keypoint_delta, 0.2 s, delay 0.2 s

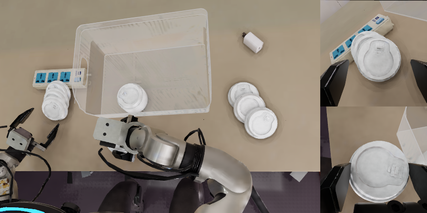R -246 625 104, -69 71 16, 22 0 97, 70. L -486 643 168, 39 32 86, 75 44 -50, 81. Camera 705, -21 94 27, 98 22 0

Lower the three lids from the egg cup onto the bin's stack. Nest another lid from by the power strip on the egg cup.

R501503498498500485501502509 L500500500503502498496498502
